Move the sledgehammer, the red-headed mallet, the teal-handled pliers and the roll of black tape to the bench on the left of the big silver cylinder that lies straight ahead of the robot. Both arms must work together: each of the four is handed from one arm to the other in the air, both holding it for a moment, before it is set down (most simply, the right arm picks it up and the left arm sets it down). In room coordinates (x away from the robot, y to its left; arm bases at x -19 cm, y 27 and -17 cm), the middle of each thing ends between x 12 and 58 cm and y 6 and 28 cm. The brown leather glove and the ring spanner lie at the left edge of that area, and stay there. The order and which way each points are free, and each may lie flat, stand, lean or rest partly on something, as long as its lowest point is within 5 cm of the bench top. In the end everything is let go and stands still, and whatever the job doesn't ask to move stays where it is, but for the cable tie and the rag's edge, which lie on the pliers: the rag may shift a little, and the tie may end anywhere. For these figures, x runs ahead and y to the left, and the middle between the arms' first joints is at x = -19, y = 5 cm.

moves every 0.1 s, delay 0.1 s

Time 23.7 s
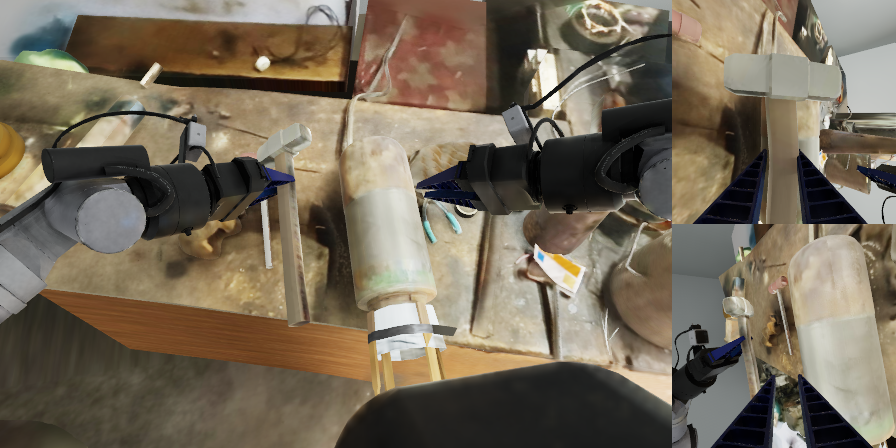C562 R531625333425557534558581493025e629590264 L482634342564555554561421508030e403584250

R524514511500502479500 L499537515497499525490
R525518511500502479500 L503538514498500525490
R525520512500502480500 L504537514498499524490
R526524513499502480500 L504532513498499520490
R527526513500503479500 L503528513498499518490
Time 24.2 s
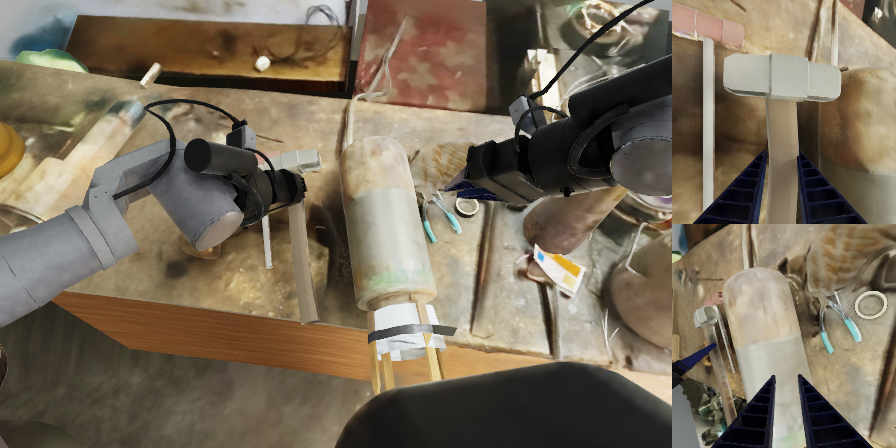C562 R547636339458583535586549487025e623586272 L483656348530581551590459512030e420580266

R528530514500503479500 L499525512499499515490
R529533514499502480500 L499523510500499512490
R530536515499502480500 L496522508500499508490
R531538515499502480500 L497521506500499505490
R524531511499502484500 L494518504500499503490
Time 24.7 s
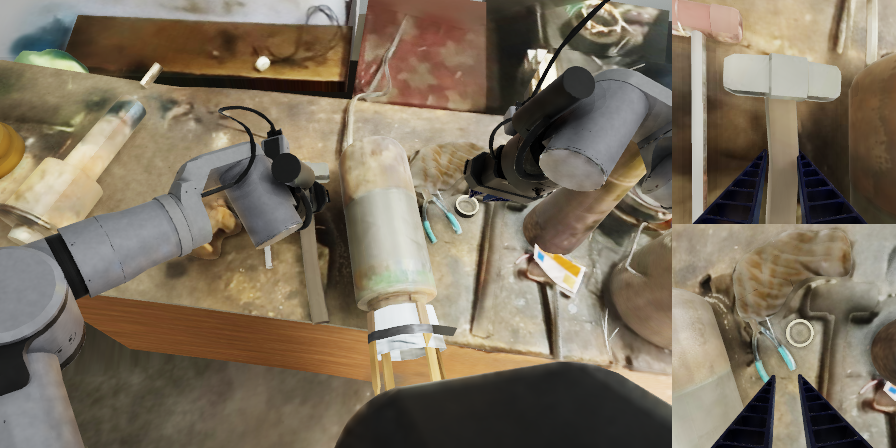C562 R564653346494593535597513482025e615589280 L486669352513586550597478513030e433584275

R518523508499502489500e487514508 L494515502
R508511505499501495500e493509504 L494508503
R502504500 L495503503
L495500503
L495500503
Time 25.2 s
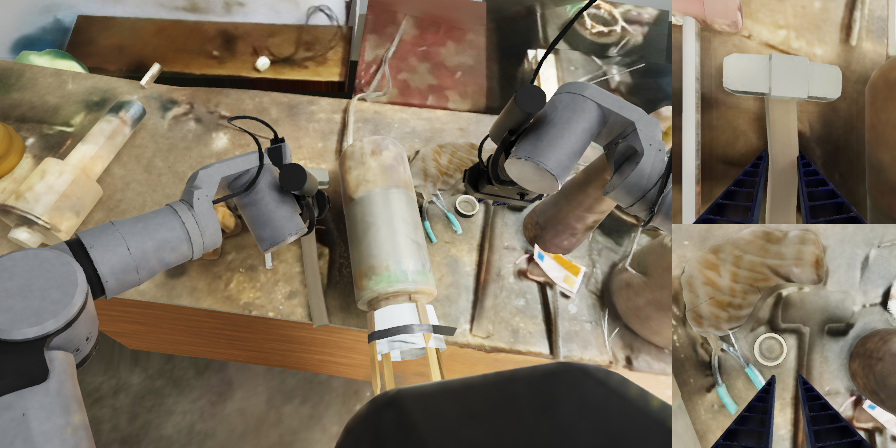C562 R570661349507594533598500480025e610593284 L485673352511586549597480513030e435587275

L495500503
L495500503
L497500502
L498500501
hold
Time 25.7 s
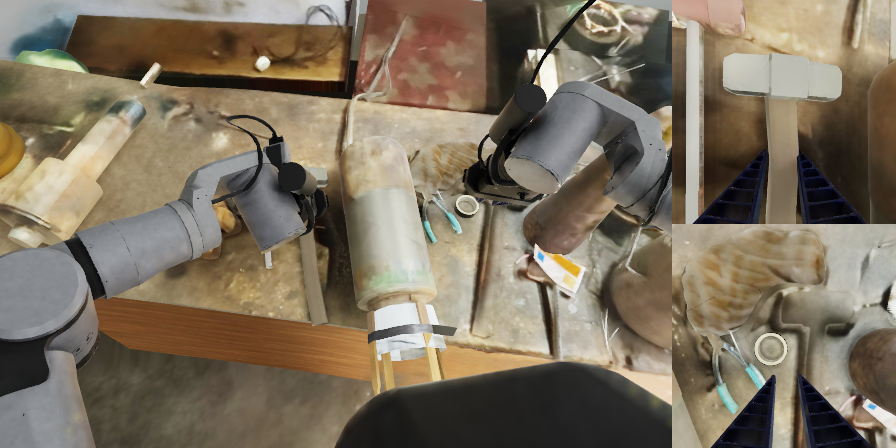C562 R570661349507594533598500480025e610593284 L485673352511586550597480513030e435587275

hold
R500512504 L499502500
R501524507501499500500 L499503500
R502532507 L499503500500500500521
R503531508 L499503499500500500521
R502526508 L500503498499500500518
R503523506 L500505496
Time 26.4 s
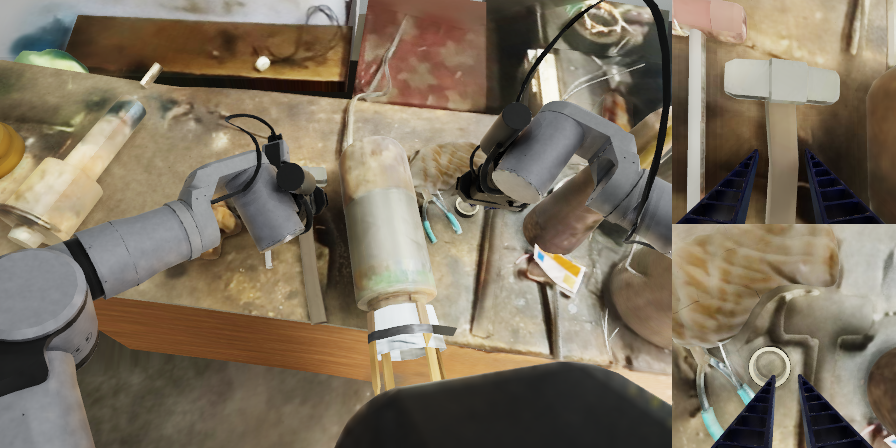C562 R570672353506594534598500481025e609598284 L484673354511585551597480513049e435587275

R502513503500500500476 L500505496
R501506500500500500476 L500505495
R500501501500500500489 L500504496
L500503498
L500502499
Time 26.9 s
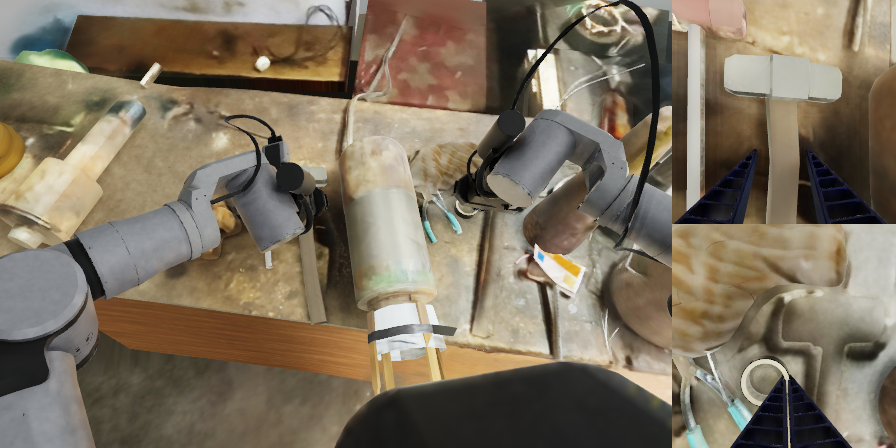C562 R571676354507594534598500481004e608600285 L484674353511586550597480513050e434587275

hold
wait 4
R499487498 L499486492
R498472497 L497472484
R489453495501499505497 L497455480498497493520
R482443490502497509497 L496449477493495485520
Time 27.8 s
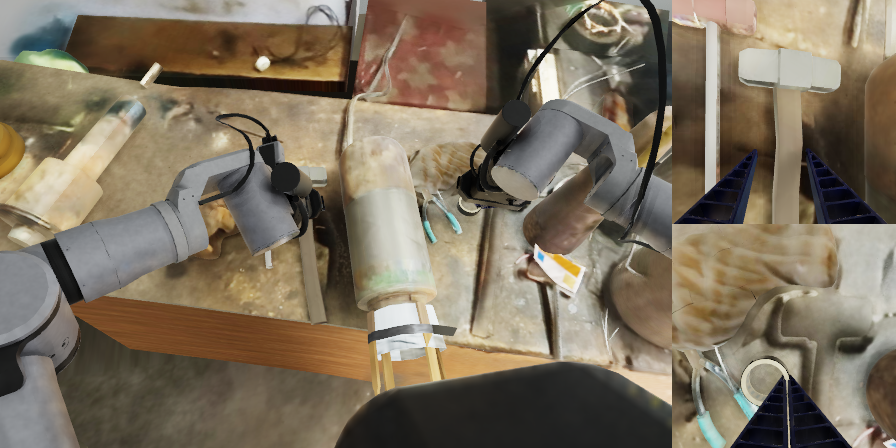C562 R571671353507594533598500481004e608598285 L483669349510587549597481514050e431584274

R473443486503495516497 L493454484491493481511
R465448483502494521497 L493463490490491479500
R463454481502494523497 L492470491489491478500
R463457481503494523497e519500483 L490470493489490478500
R464464482502493523497e517506484 L492470493489490478500
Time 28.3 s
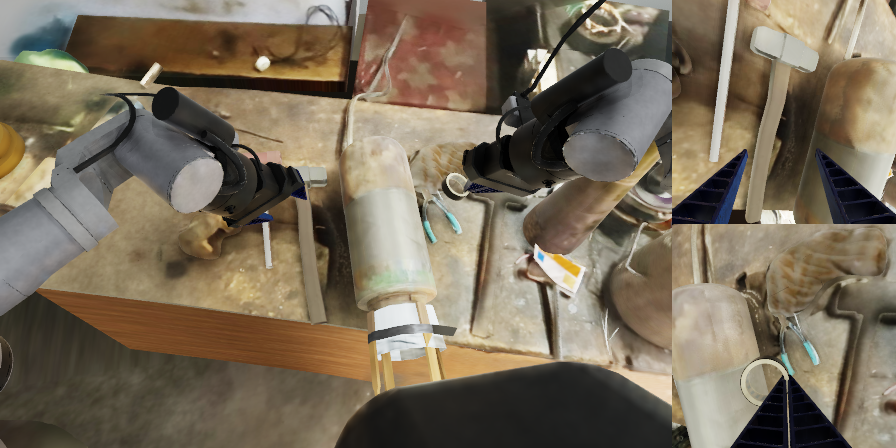C562 R555645345475590536595530489004e617588278 L480649340534587534583455532069e418580265

R463470484502493524497 L493470493489490478500
R464475487502494524497 L496470493489491478500
R464478486502494523497 L497471493489491478500
R464481487502494524497 L501472492488490478500
R464482487501494524497 L502472492488490479500
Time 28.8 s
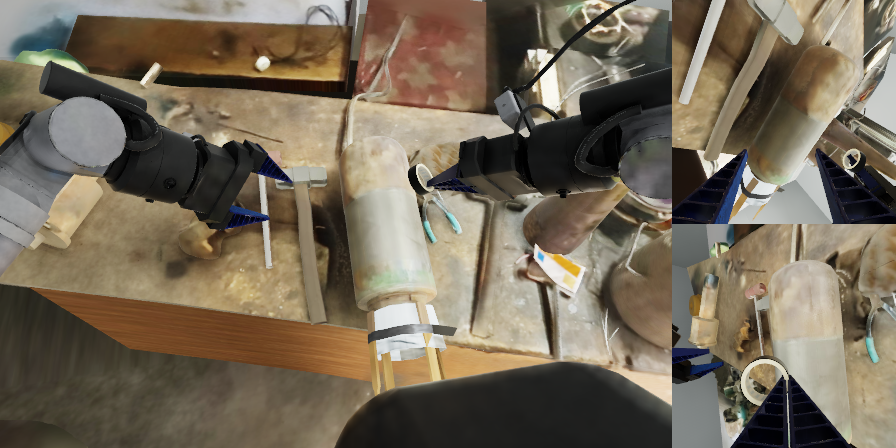C562 R533628338432565534570571503004e624595270 L478633334565573522550437559069e411584259

R465486488501494524497 L505472492488491479500
R464486489502494524497 L507473492489491479500
R465488489501494524497 L510474491489491478500
R465487490501494524497 L512474490488491478500
R466489491500495524497 L513474490488491479500
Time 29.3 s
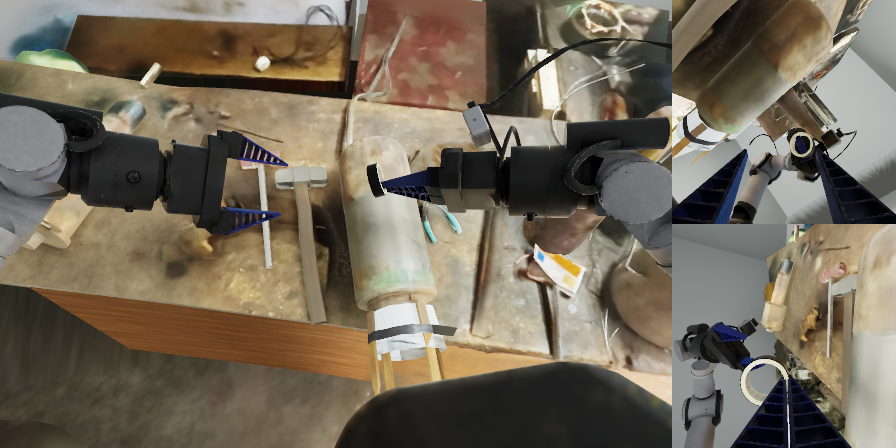C562 R513620332408528526532594514004e619614267 L483618329586547520514441580069e406588254

R466489491500495524497e461552493 L515474490489492479500
R473491494500496519497e463541494 L514479491491493482500
R480493495500496514497 L511484493492495486500
R491496499500498507497 L505491496496498493500
R498499500 L501497499
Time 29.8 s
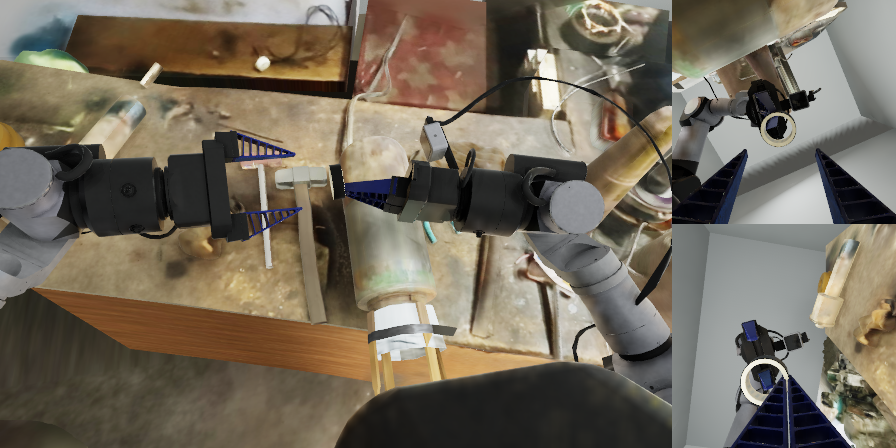C562 R499616329402496519499598518004e604634266 L489608325594524525488457589069e402593247

hold
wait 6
L508502501
L517505503500498500500
L524506503
L525507503
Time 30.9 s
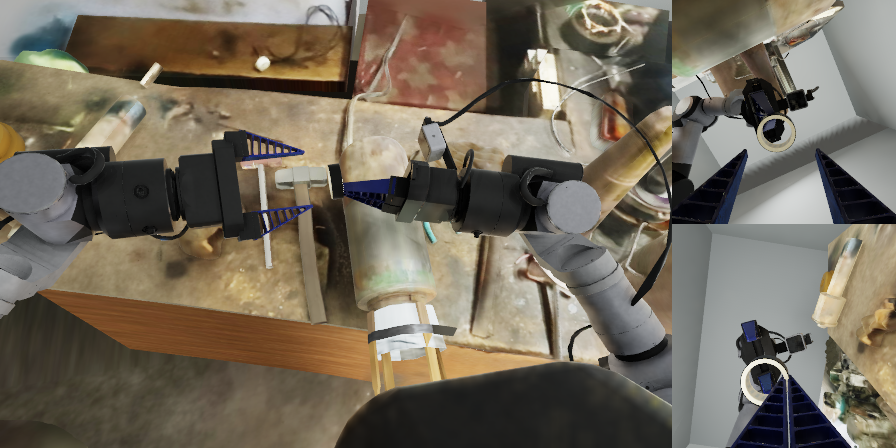C562 R499615329402495518498598518004e603635266 L493608326594523527485458589069e402594247

L522506504
L519505504
L511503502500500500460
L504501500500500500460
L500501500500500500460
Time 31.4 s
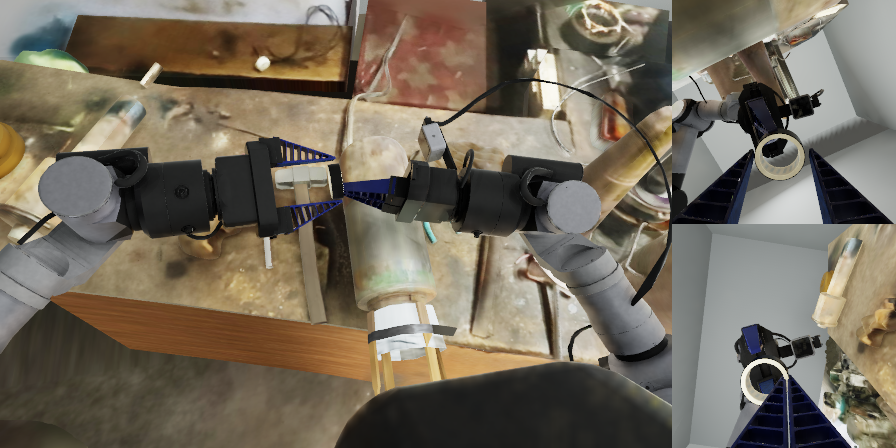C562 R499615329402494518498598518004e603635266 L502610327594523527485458589051e405596251

L500501501500500500460
L500501501500500500460
L499500501500500500460
L499500500
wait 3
R500500500500500500520
R500500500500500500520
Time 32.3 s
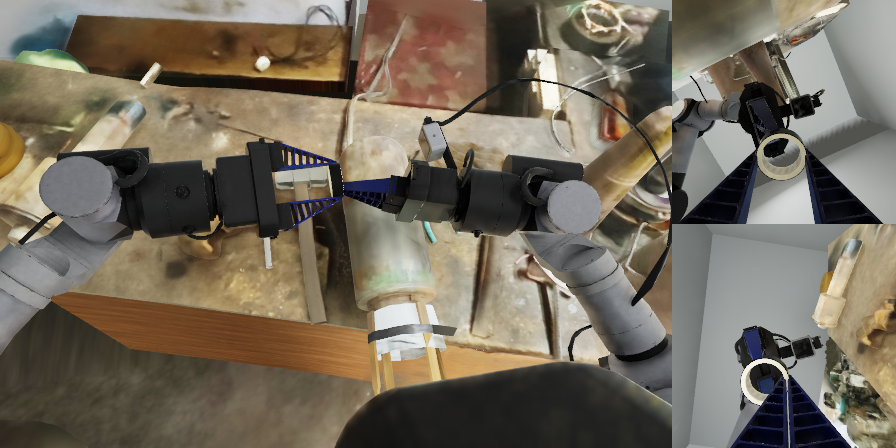C562 R499615329402494518498598518006e603635266 L502610327594523526485458589046e405596251

R500500500500500500514
hold
hold
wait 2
R512501499 L494505497499501506490
R524502497 L486510493499502512490
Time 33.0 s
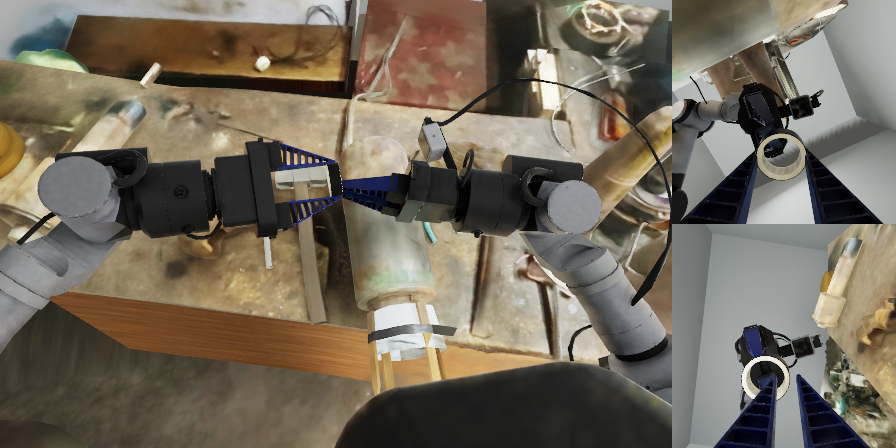C562 R500615328402494518498598518022e604634265 L501611327593524526486458590046e405595251

R537507500502501492510 L476514490500502518490
R543510501504500485510 L471520487499503523490
R537509505505500480506 L471521487498503525490
R528511506505500478500 L472522487499503524490
R522509507506499478500 L475524487499504524490
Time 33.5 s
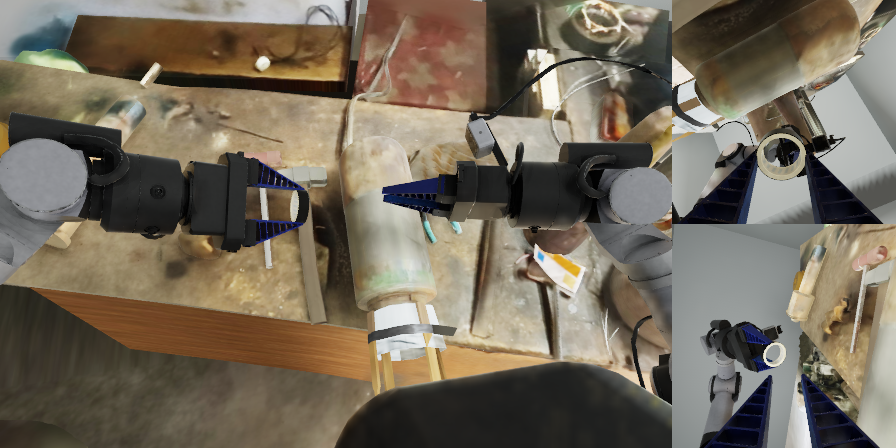C562 R516619328402512518516597520031e615626263 L489620323581554522503457590046e403584248

R521510507506499478500 L478526488498504525490
R521510508506499478500 L483527489499504525490
R522511508505499478500 L485529489499504524490
R523513509505500478500 L490531489498504524490
R523515510506500477500 L492533491498504524490
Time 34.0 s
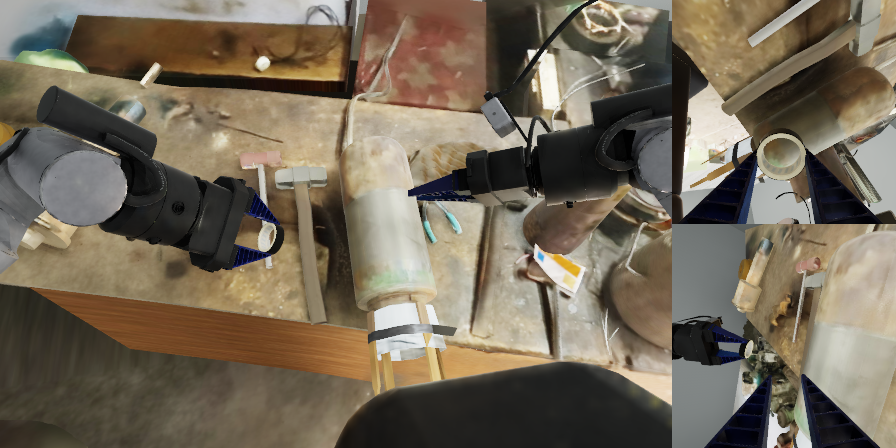C562 R529625331417552519555578529032e622607270 L476636317547587518529466590046e406576251

R523519510506499477500e495482511 L497535491498505524490
R523521510505499478500e493487511 L498537492498504525490
R523524511505500479500 L500538492498504525490
R525527512505500478500 L500539492498505524490
R525532511505499478500 L500538493498504523490
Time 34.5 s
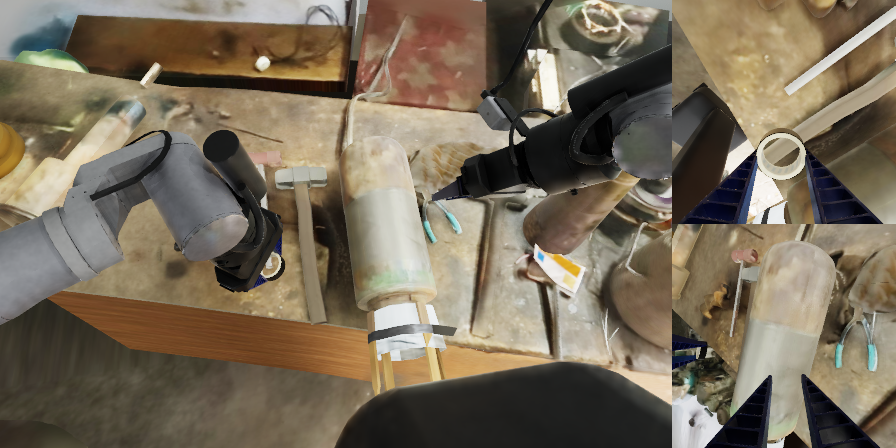C562 R540635336441577524579550534032e620598274 L474653314509598515544483588046e416575262

R525534512505499478500 L500537494498503521490
R525540513504499478500 L499530497499503515490
R525542514504499478500 L499525498499502509490
R521536511503499483500 L498522499500500505490
R516527508503499487500 L499522498
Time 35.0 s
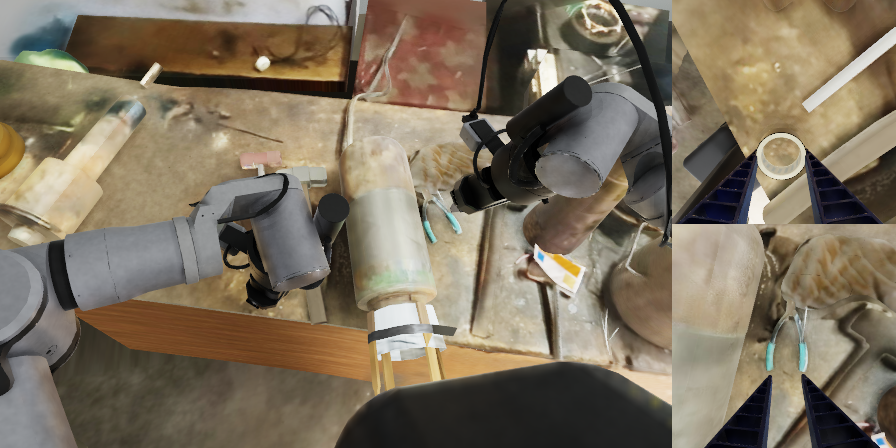C562 R555656343478593530592509538032e614598280 L474671311479597514552499585046e432582274

R509514505502500493500 L498513499
R502504500 L499505499
hold
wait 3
R501511503500501500500 L499502501
R501524505500502499500 L499503500
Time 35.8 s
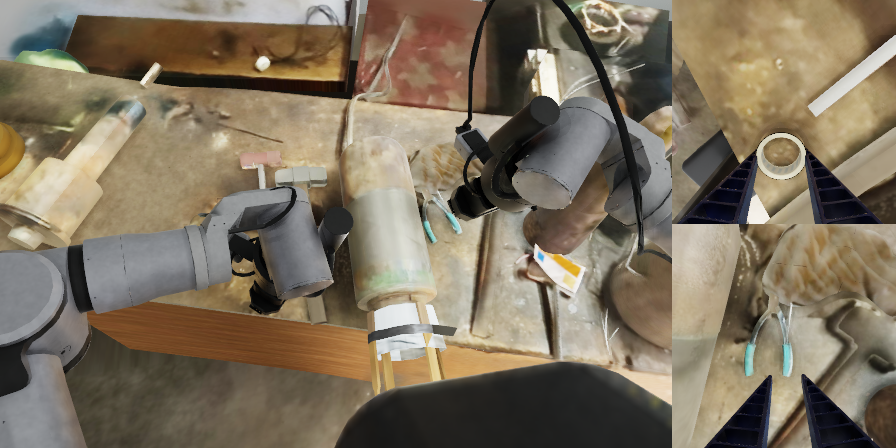C562 R558661344486594532592500538032e612600281 L474676311478596514552499586046e433585274

R500531504 L500502500500500500515
R499530504498501500500 L500501500499500500515
R499526505 L500501499499500500513
R499523506
R499513503500501500469
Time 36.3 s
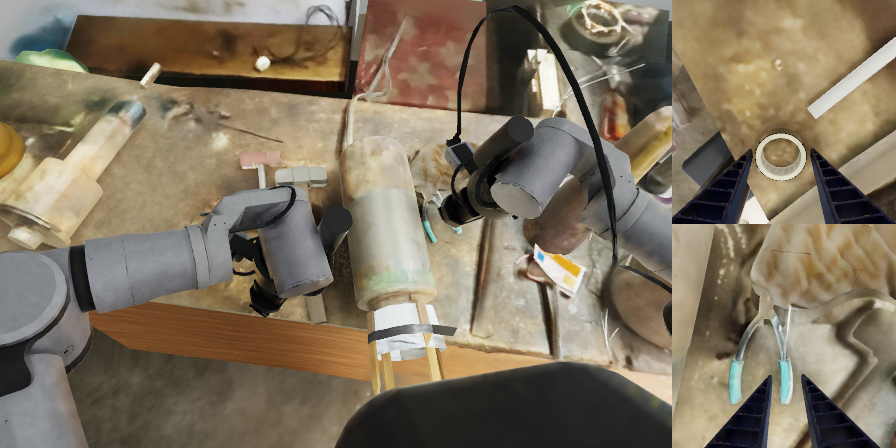C562 R558674347487594532593500537032e610605282 L473676311478596514552500586059e433586275

R501505500500501500469
R501502500500500500482
R500502500500500500486
R500501500500500500486
R500501500500500500486
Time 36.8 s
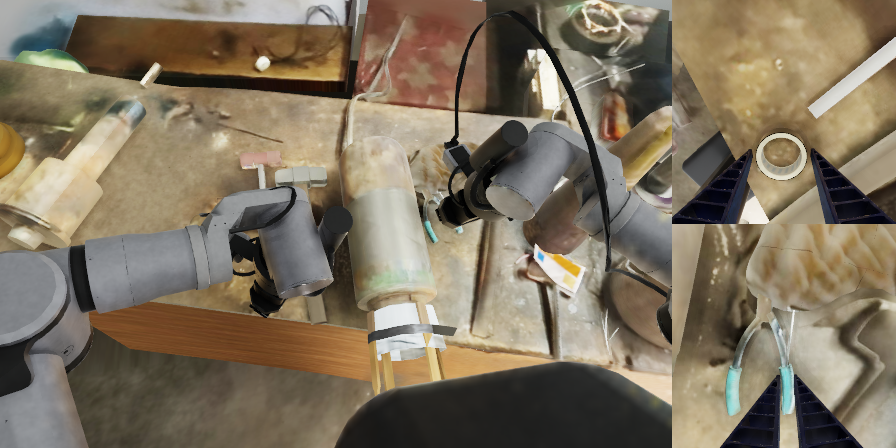C562 R558676348488594532593500536015e609606281 L473676311478596514552500586059e432585274

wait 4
R505500488 L503487498
R510498476 L506473497
R510484474 L509455501505502494471
R506470477 L509445502509504489471
R493450488499500506490 L504450504512506485483
R483438494498501511490 L502460505514508482500
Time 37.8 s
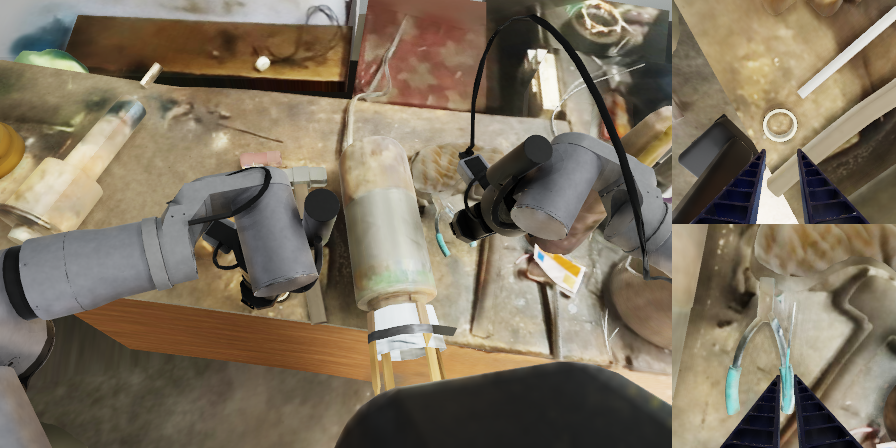C562 R561669337487594530593502536015e616602277 L476658310489597521554489584032e424578268

R472434501497502518490 L498466504514508481500
R465440500495502523490 L499466504514508481500
R465448501494503525490 L500466505513507481500
R465453500494504525490e497507501 L501467506513507481500
R464463498493504525490e497515500 L503468507514507481500
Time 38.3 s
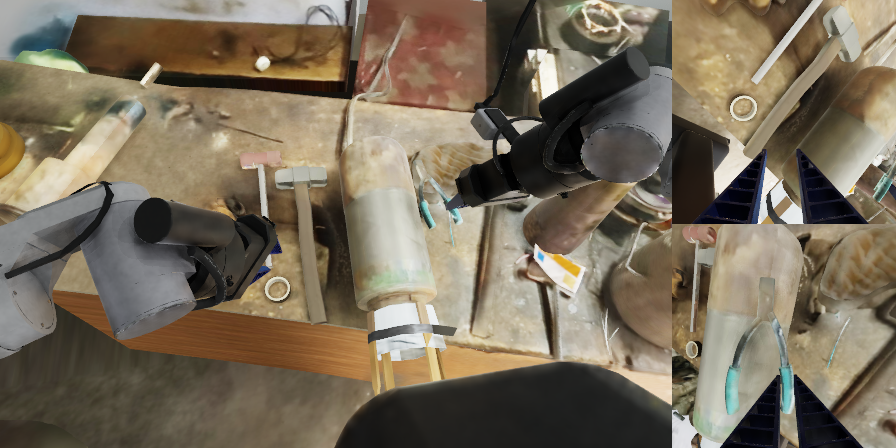C562 R545640336454586523587539530015e618596277 L476640313527587541554451568031e403575247

R464469495492503526490 L503469507513506481500
R465474495492503526490 L505469508513506481500
R465476495492503525490 L505469510513506481500
R465479494492503525490 L506470511513506481500
R465480493493504526490 L507470512513506481500
